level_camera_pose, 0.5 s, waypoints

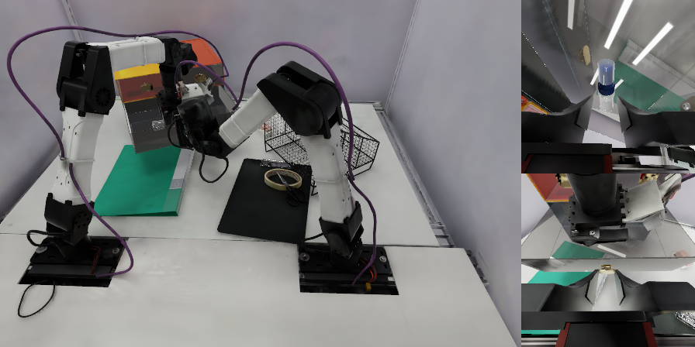R -204 515 784, -39 24 89, 92 1 40, 35. L -293 530 875, -9 97 24, 41 26 -87, 48. Camera 637, 0 65 76, 100 0 0
R449629446461524589592501540035 L427632469491597524541526413048

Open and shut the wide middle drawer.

R449629446461524589592501540000 L427620466494595532542532415049
